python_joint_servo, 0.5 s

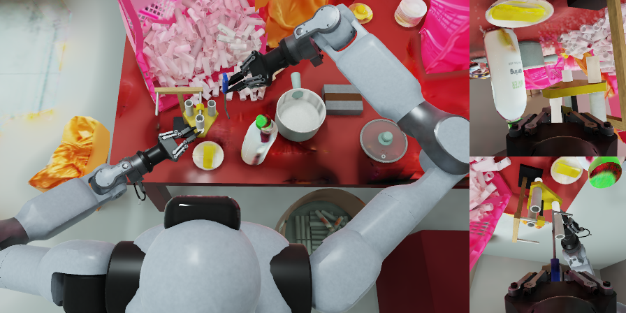R joints 36 44 -63 82 -118 9 71, 472 -23 355, -21 80 -56, -95 -30 -6, 14. L joints 42 -24 31 -108 137 28 -7, 441 63 172, 58 -82 -3, 81 57 13, 16. Camera -39 -33 1208, 36 -1 -93, 0 -100 1
right.servo_j([0.630, 0.763, -1.103, 1.438, -2.068, 0.154, 1.233])
right.gripper.move(0.014)
left.servo_j([0.740, -0.416, 0.539, -1.878, 2.399, 0.484, -0.125])
left.gripper.move(0.016)

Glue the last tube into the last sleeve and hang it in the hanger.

right.gripper.move(0.000)
left.servo_j([0.771, -0.421, 0.490, -1.889, 2.355, 0.436, -0.161])
left.gripper.move(0.000)
